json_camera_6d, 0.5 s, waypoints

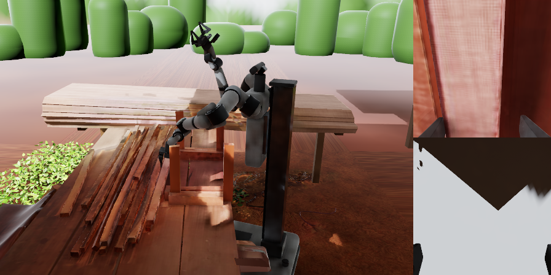R -58 -620 2056, -49 -71 -50, 47 -70 53, 89. L -211 152 1916, -21 91 36, 98 21 5, 52. Base. Camera 853, 0 -94 -34
{"right": {"position": [-0.058, -0.620, 2.056], "rotation": [0.733, -0.026, -0.680, 0.469, -0.705, 0.532], "gripper": 0.089}, "left": {"position": [-0.211, 0.152, 1.916], "rotation": [0.028, -0.358, 0.933, 0.976, 0.210, 0.052], "gripper": 0.052}, "base": [0.000, 0.000, 0.000]}

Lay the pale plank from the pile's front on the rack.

{"right": {"position": [-0.058, -0.620, 2.055], "rotation": [0.733, -0.031, -0.679, 0.465, -0.706, 0.534], "gripper": 0.089}, "left": {"position": [-0.207, 0.149, 1.913], "rotation": [0.019, -0.359, 0.933, 0.981, 0.187, 0.052], "gripper": 0.052}, "base": [-0.001, 0.000, 0.001]}
